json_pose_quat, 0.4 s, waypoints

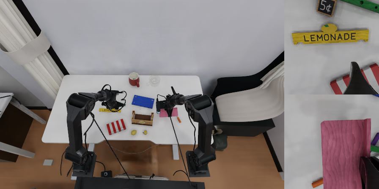R 355 -180 103, 23 3 -97, 97 4 23, 4. L 356 191 107, 13 1 -99, -6 -100 -2, 29. Camera -135 -16 1090, 52 1 -85, 1 -100 -1
{"right": {"position": [0.355, -0.180, 0.103], "rotation": [0.072, 0.685, 0.719, 0.091], "gripper": 0.004}, "left": {"position": [0.356, 0.191, 0.107], "rotation": [0.008, -0.997, 0.032, -0.064], "gripper": 0.029}}

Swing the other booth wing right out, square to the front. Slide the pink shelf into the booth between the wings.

{"right": {"position": [0.397, -0.174, 0.111], "rotation": [-0.008, 0.715, 0.693, 0.096], "gripper": 0.000}, "left": {"position": [0.366, 0.226, 0.110], "rotation": [-0.004, -0.996, 0.035, -0.077], "gripper": 0.030}}
